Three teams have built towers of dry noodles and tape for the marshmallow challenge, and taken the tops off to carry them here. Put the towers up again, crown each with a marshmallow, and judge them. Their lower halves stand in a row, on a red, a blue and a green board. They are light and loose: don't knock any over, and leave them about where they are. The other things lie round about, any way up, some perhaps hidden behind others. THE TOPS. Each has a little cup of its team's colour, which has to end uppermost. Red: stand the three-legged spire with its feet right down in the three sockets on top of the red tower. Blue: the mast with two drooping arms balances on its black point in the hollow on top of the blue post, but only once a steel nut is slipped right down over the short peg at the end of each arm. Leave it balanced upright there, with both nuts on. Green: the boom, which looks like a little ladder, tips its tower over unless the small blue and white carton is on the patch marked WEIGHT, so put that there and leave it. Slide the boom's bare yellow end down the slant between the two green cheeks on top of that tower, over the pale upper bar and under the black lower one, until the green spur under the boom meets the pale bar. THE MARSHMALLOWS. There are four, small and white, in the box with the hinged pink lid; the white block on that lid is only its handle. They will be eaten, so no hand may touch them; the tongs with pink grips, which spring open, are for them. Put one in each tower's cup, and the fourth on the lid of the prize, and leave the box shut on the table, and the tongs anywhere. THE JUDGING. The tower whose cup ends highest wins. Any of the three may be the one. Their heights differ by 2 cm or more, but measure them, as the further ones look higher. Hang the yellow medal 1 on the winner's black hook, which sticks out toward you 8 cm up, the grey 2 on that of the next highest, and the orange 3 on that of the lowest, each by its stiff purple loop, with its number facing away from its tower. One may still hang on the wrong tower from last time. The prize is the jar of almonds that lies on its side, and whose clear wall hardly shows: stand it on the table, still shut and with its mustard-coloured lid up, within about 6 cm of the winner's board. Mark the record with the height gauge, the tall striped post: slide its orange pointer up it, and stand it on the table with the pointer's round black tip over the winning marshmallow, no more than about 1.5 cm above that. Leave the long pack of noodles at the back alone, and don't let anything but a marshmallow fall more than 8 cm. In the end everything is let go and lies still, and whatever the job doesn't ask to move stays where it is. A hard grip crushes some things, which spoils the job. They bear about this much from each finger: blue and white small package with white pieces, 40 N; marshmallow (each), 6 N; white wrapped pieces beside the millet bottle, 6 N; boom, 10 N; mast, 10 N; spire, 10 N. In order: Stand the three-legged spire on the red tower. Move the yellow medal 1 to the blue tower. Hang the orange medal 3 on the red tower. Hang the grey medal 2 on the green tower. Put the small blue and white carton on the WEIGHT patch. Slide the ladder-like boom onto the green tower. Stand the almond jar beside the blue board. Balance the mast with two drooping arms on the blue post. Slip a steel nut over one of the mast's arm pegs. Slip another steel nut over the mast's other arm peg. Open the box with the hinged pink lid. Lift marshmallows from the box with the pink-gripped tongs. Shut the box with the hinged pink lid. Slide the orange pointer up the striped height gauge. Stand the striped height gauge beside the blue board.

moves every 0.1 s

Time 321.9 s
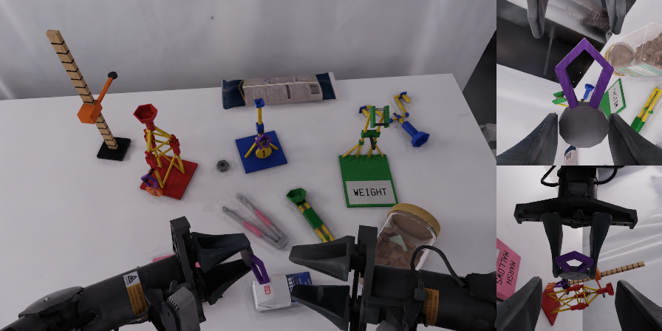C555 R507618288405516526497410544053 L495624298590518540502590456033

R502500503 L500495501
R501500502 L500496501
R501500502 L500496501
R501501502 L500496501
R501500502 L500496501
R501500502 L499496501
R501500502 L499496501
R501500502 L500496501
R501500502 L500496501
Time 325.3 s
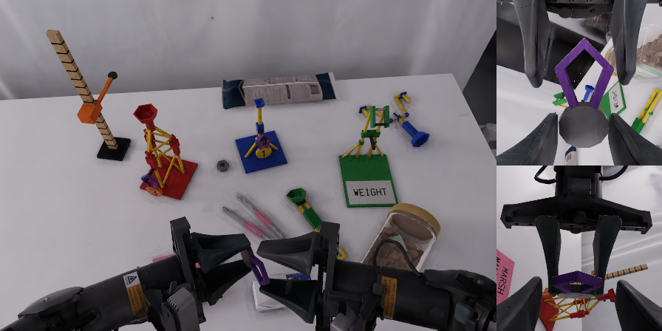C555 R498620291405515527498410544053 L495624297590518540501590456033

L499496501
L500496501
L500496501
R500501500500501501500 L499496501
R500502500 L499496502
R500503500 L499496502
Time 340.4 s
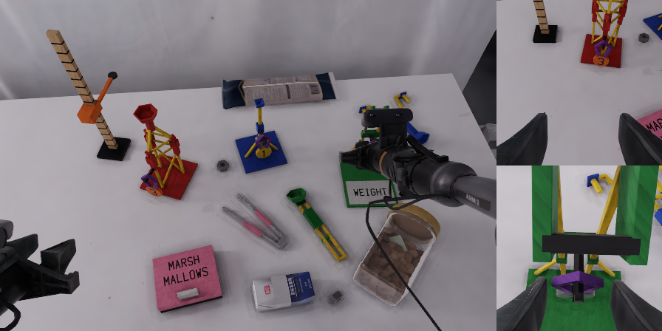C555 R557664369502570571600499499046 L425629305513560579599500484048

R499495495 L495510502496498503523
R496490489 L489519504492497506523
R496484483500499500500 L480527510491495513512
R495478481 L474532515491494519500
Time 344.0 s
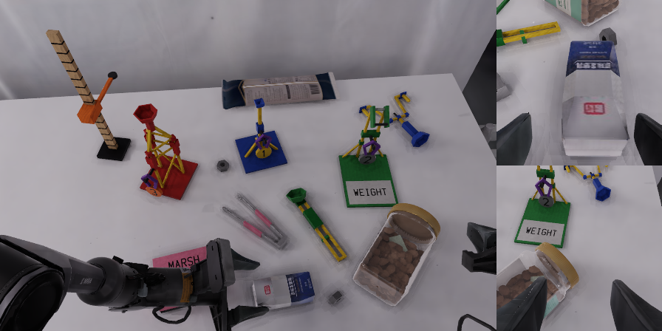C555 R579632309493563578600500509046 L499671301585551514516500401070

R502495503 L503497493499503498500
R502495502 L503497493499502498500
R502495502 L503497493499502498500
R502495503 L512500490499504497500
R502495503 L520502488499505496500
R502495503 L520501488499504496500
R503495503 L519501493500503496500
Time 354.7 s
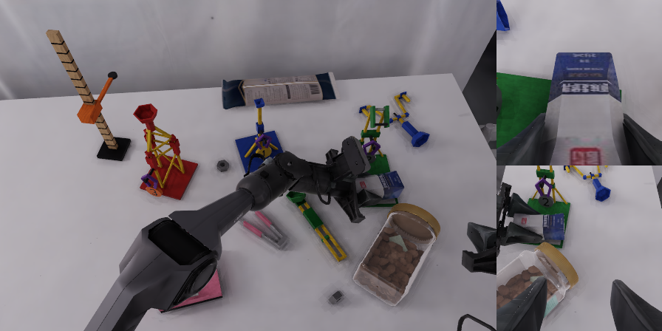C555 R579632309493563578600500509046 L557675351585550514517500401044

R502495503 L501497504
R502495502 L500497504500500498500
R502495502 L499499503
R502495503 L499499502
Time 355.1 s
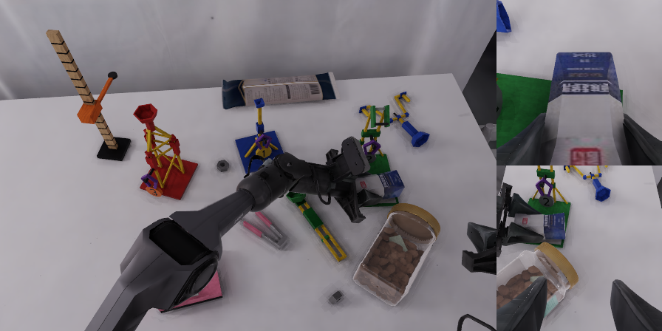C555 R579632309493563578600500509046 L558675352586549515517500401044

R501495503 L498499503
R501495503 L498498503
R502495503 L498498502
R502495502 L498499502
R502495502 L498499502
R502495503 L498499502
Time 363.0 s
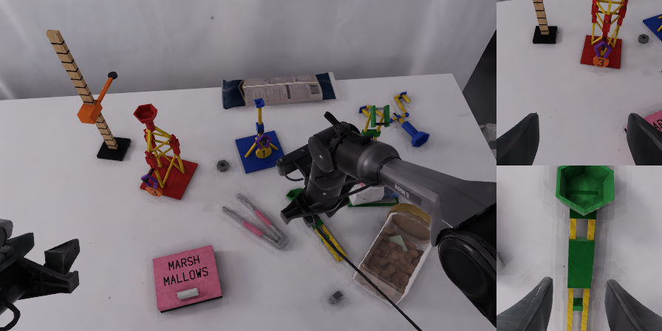C555 R526673334500600502587499549037 L425628305513560579599500484060

R501515499
R501514499
R501511498
R501511498
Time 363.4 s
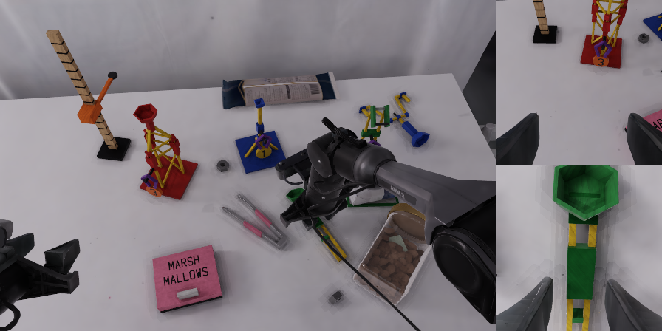C555 R526676335500600502587499549037 L425629305513560579599500484060

R501511498
R501513498
R501510498
R501507498
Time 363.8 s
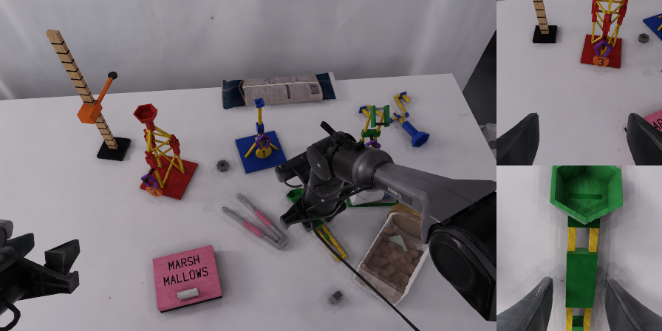C555 R526678335500600502587499549037 L425629305513560579599500484060

R501505497
R501504497
R501504497
R502504498
R502504498
R501504498
R501503498
R501503498
R501503498
R501503499
R501503499
R501502499
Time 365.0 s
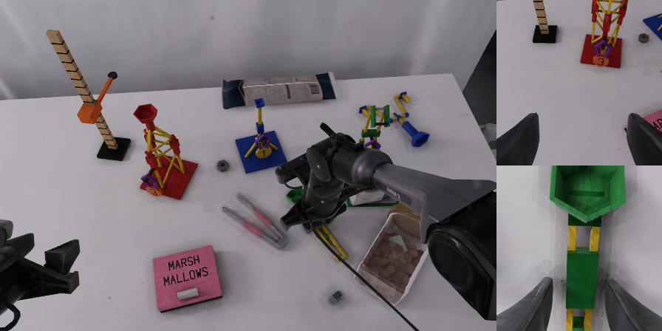C555 R526679334500600501587499549037 L425629305513560579599500484060

R501502499
R501502499
R501502499
R501502499
hold
R501501499500500500495
R501501500500500500495
R500500500500500500495
R500499500500500500495
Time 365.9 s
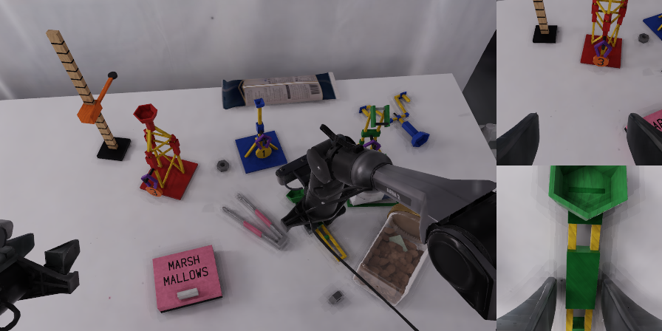C555 R526679334500600501587499549031 L425629305513560579599500484060

R500499501500500500495
R500499501500500500495
R500499500500500500495
R500499500500500500495
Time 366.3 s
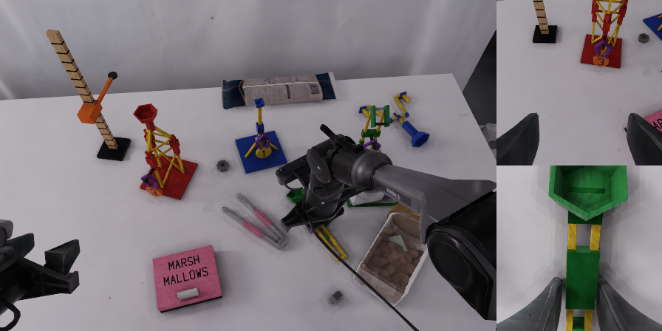C555 R526679334500600501587499549024 L425629305513560579599500484060

R500499501500500500495
R500499501500500500495
hold
hold
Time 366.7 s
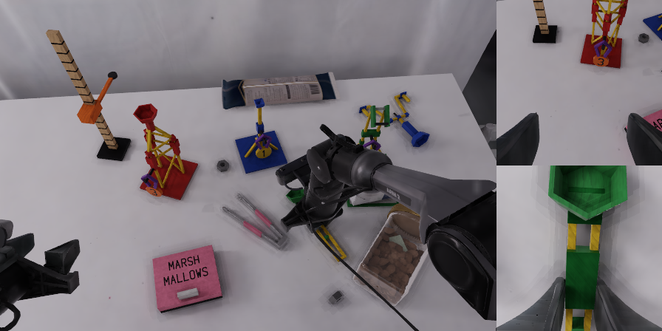C555 R526679334500600501587499549020 L425629305513560579599500484060

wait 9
R500489499
R501478498
R504465506503502501500
R507456514507503501500
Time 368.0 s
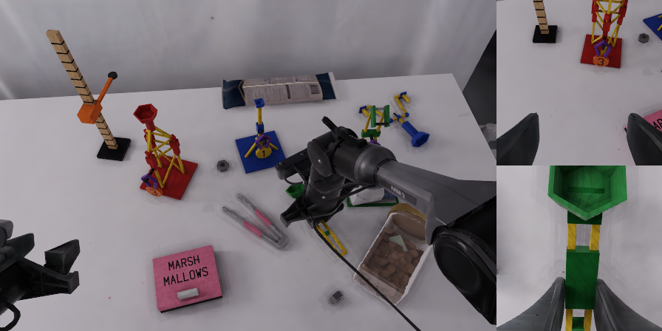C555 R526673335500600502587499549020 L425629305513560579599500484060

R515450529514506502500
R523448541520509502500
R529446547526512503500
R531444549529514503500
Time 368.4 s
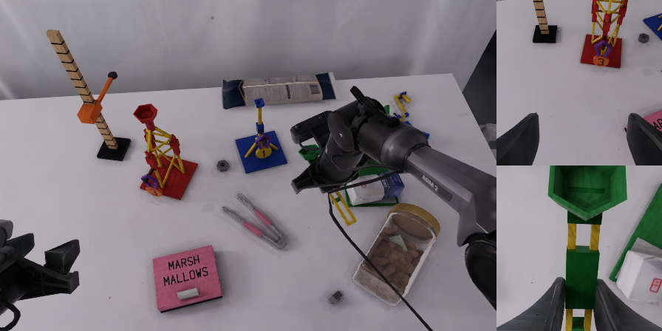C555 R532658347498597522592493540020 L425629305513560579599500484060

R532442549531515505500
R532442547532516506500
R532440547532516507500
R532441547532515508500
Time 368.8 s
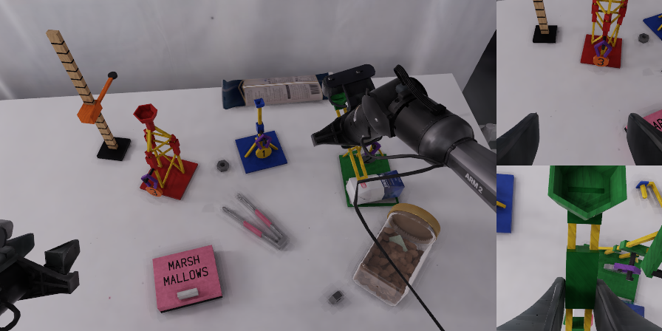C555 R541641363498585553597489520020 L425629305513560579599500484060

R532440545531513507500
R532436545531512507500
R531435541530510507500
R529435537529508506500
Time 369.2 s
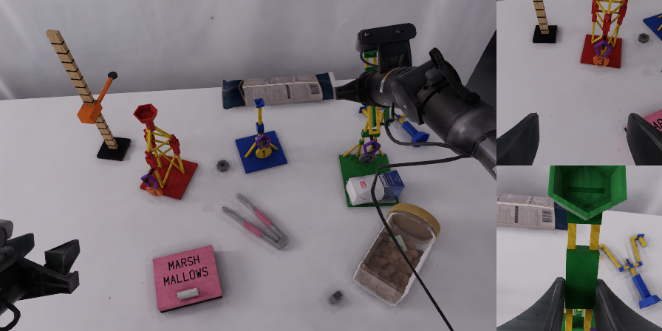C555 R551624377501566575600494504020 L425629305513560579599500484060

R524449529524506505500
R519461524520504504500
R511482517513502503500
R505498512508501502500
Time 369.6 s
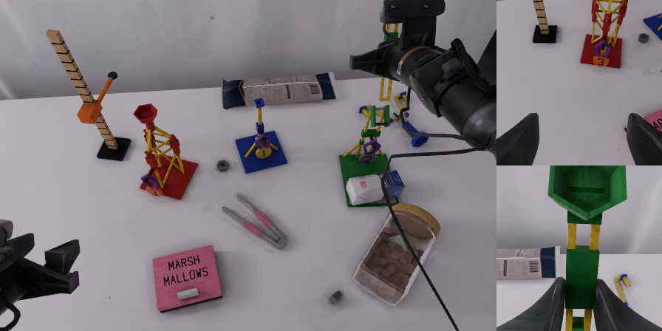C555 R556615385503552586600498498020 L425629305513560579599500484060

R502504507504500501500
R501504503
R501501501
hold
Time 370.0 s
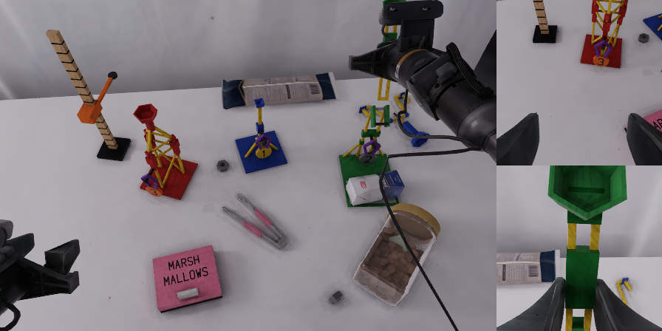C555 R556616386503550587600499497020 L425629305513560579599500484060

hold
R501502501
R500505500
R500506500
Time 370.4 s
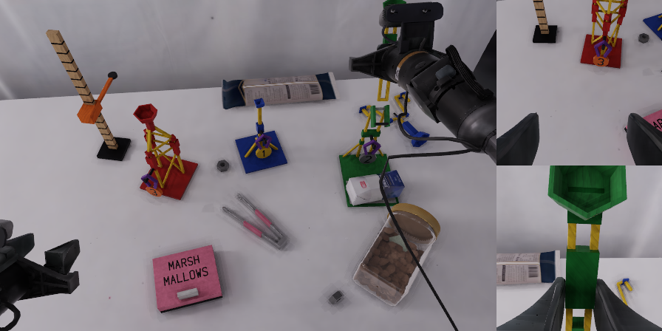C555 R556617386503549587600499498020 L425629305513560579599500484060

R500506500
R500505500
R499505499499500500500
R499504499
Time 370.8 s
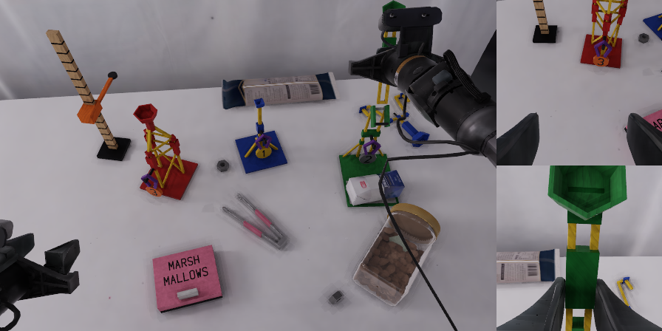C555 R556618386503549587600499498020 L425629305513560579599500484060

R499502500
R499502500
R500502499
hold
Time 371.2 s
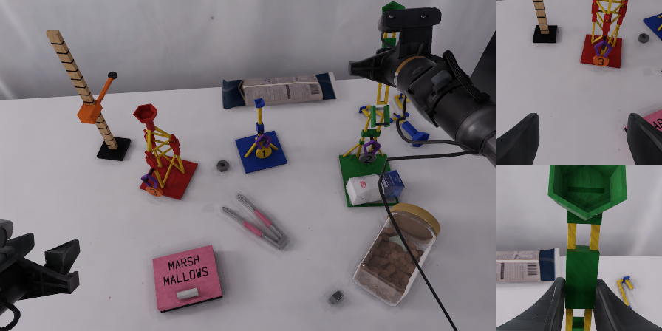C555 R556619386503549587600499498020 L425629305513560579599500484060

hold
R499505497
R499509495
R499510494
R498507494
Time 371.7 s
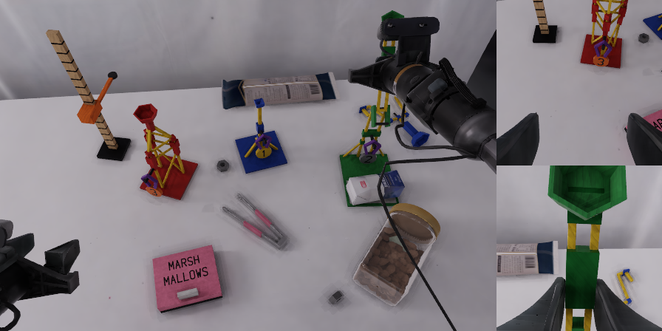C555 R557623385503551586600499497020 L425629305513560579599500484060

R497502495
R497501495
R497501495
R497500496
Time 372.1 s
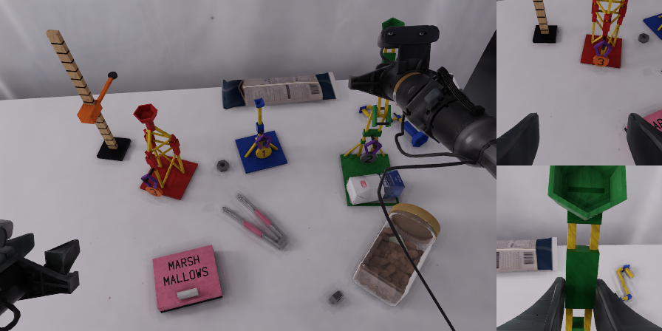C555 R557625384504551586600499496020 L425629305513560579599500484060

R497500496
R497500496
R497498497
R497497498
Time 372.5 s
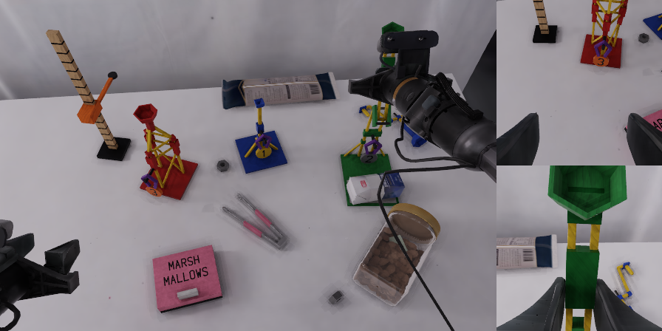C555 R557627383504550586600499496020 L425629305513560579599500484060

R497495498
R497495498
R497495498
R497495499
R497495499
R497495499
R497495499
R497495499
R497495499
R497496499
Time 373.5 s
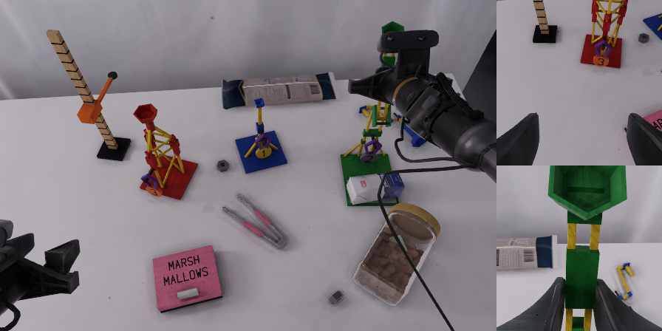C555 R557626383503550586600499497020 L425629305513560579599500484060

R497497499
R498498499
R498498499
R499498499
R499498499
R499499499
R499499499
R499499499
R499498500
R498498500
R499498500
R499502499499500500500
R499506499497500500500
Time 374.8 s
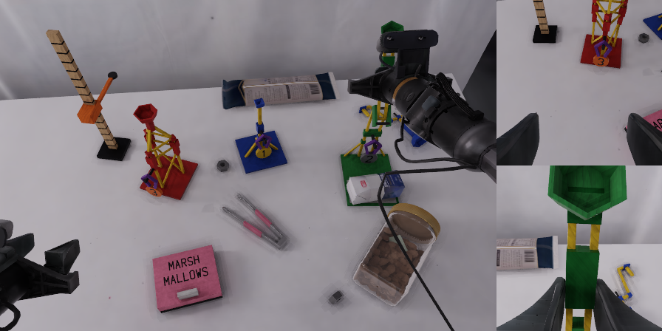C555 R557626383503550587600498497020 L425629305513560579599500484060

R500509498496501501500
R501512497494502501500
R503512498494503501500
R503511500493502500500
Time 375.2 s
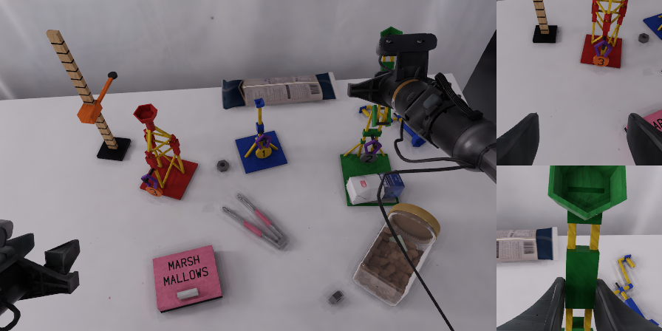C555 R557629382504554584600499496020 L425629305513560579599500484060

R502508502493502500500
R502506502493501500500
R502506502492501501500
R502507502491501501500
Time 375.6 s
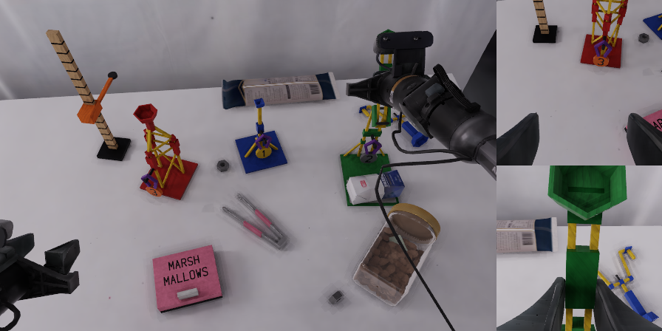C555 R557630382504560580600498496020 L425629305513560579599500484060

R502507503490501501500
R502508502489501501500
R502508502488501501500
R502508502488500501500
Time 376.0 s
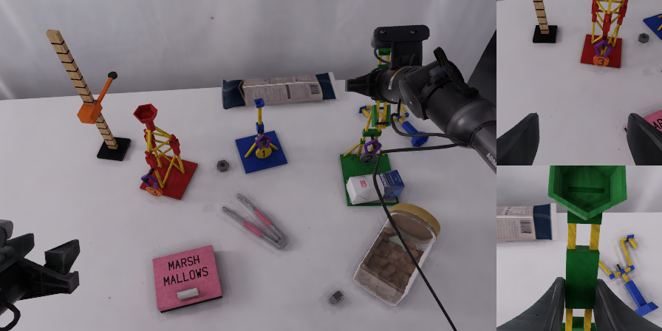C555 R557632383504568573600498496020 L425629305513560579599500484060

R502508502488500501500
R502509502489500501500
R502508501489501501500
R502507501490501501500
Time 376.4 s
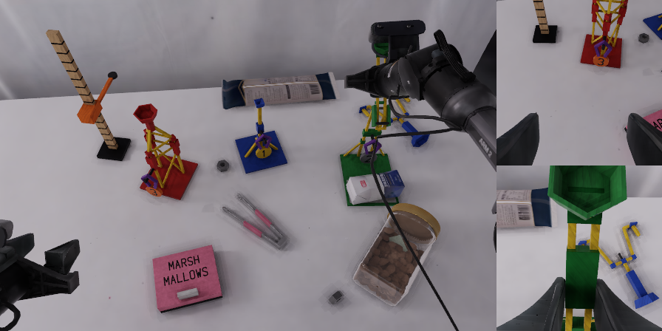C555 R557633384504576565600497496020 L425629305513560579599500484060

R502506501491501501500
R501506501492500502500
R501506500493500502500
R501505500493500501500
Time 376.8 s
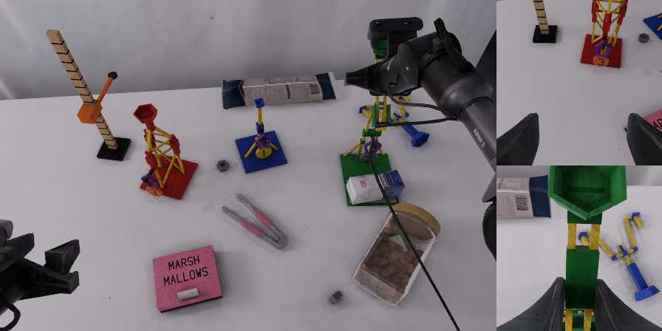C555 R557635384504580559600497496020 L425629305513560579599500484060

R501504500495501501500
R502502500497501501500
R501502499
hold
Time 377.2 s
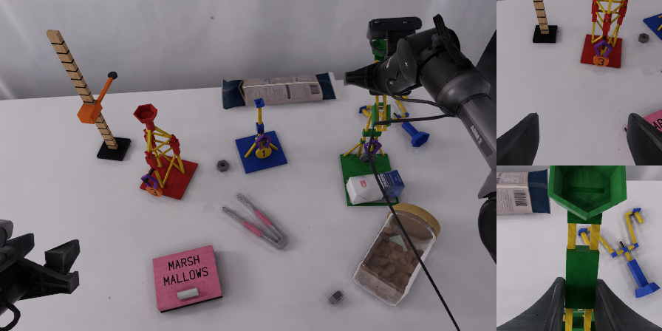C555 R557635384505582557600497496020 L425629305513560579599500484060

hold
hold
hold
hold
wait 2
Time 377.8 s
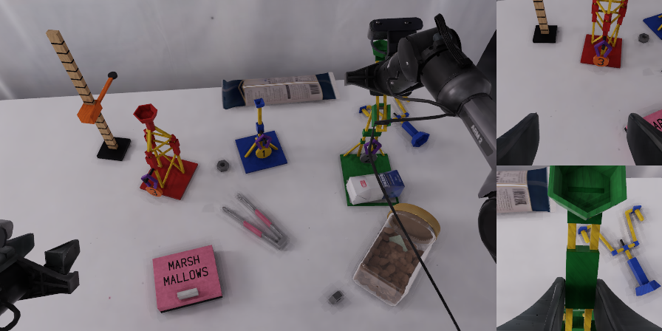C555 R557636384504582556600498495020 L425629305513560579599500484060

hold
hold
R501500501500499500514
R500500500500499500514
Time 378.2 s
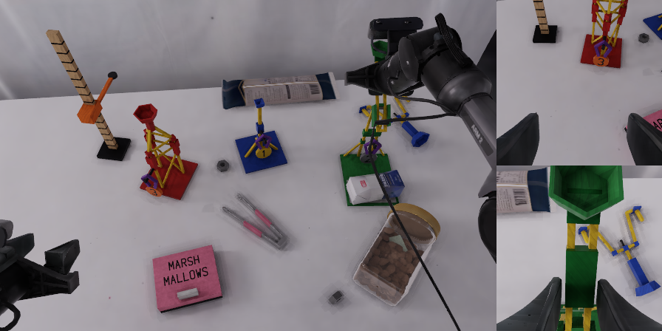C555 R557635384504582557600498496029 L425629305513560579599500484060

R500500500500500500508
hold
hold
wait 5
R498492494500500500540
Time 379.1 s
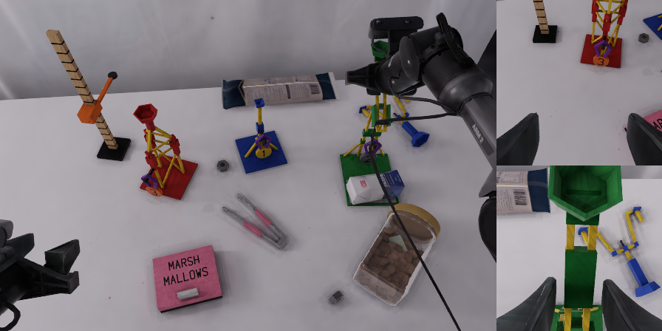C555 R557635384504582556600498496040 L425629305513560579599500484060

R497484487500500500540
R497481476498501501540
R496481466496503502538
R495500452489507504525
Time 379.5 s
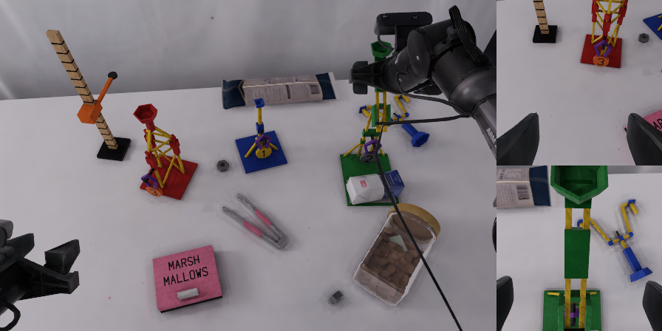C555 R557630377504584554600499494099 L425629305513560579599500484060

R495517442484510506510
R496529434481514507500
R496533429481516507500
R497530427482519507500
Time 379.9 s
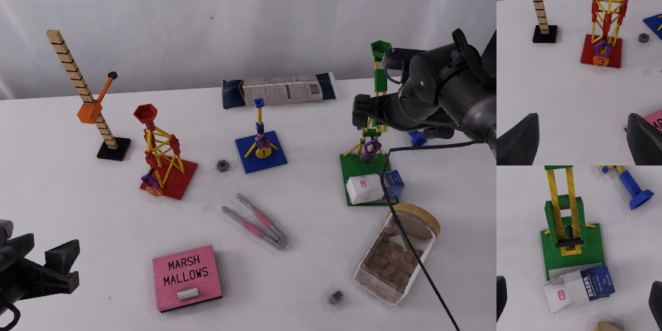C555 R557636359506592538598502481104 L425629305513560579599500484060

R499527426484521506500
R501524426486523505500
R502522426488524505500
R502522431489522505500
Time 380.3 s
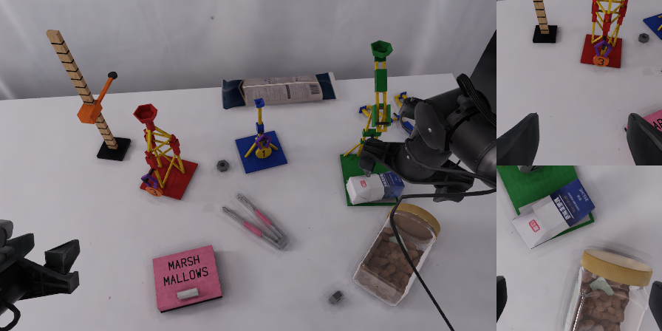C555 R559645332509598520589501454104 L425629305513560579599500484060

R502522435489520505500
R501524452489515505500
R500525466488510506500
R499524481489505507500
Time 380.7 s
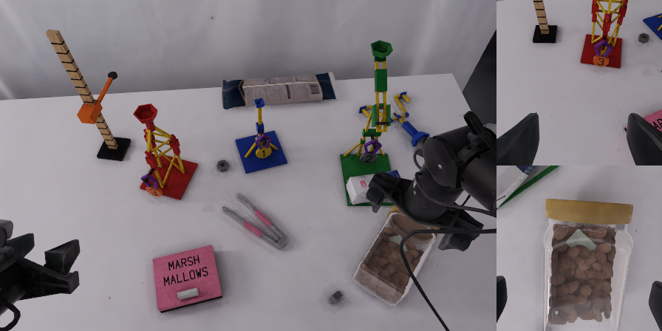C555 R560651318506600508580500441104 L425629305513560579599500484060

R500523489490503507500
R500517493493500505500
R500511495495500503500
R500506496497499501500
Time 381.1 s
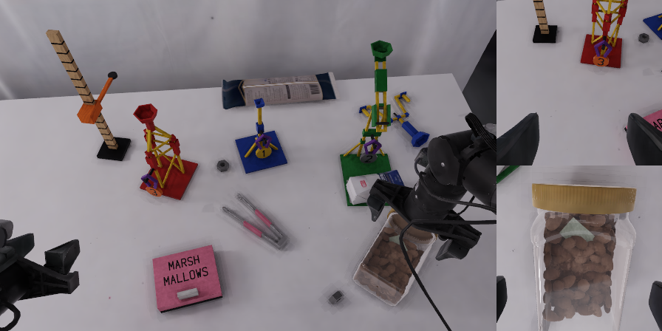C555 R560655316501600501579500439104 L425629305513560579599500484060

R501505497
R501505497
R501504497
R501504497
R501504497
R501504497
R501504497
R501504497
R501504497
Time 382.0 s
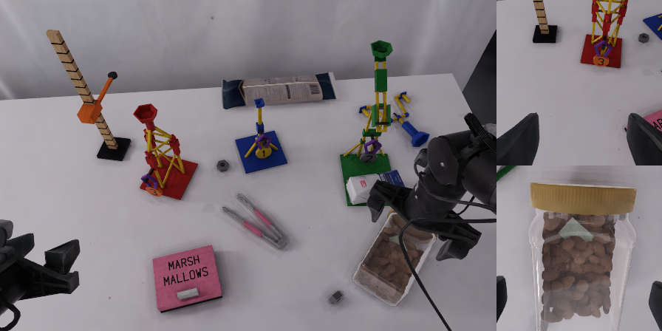C555 R560656316501600500580499440104 L425629305513560579599500484060

R500503498
R500502498
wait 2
R500508499497500503500
R499516499493500506500
